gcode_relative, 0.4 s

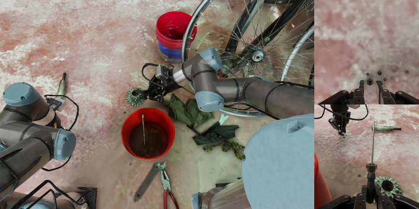R 429 20 110, 0 70 -71, 100 0 -1, 17. L 293 380 22, -12 6 -99, -43 -90 0, 24. Camera 78 5 765, 42 -4 -91, -5 -100 2

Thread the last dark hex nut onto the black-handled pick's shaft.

T1 G91 G1 X0.0 Y0.0 Z0.0 A0.0 B0.0 C0.0 S0.3
T2 G91 G1 X-0.2 Y-0.3 Z0.3 A0.0 B0.0 C0.0 S24.8
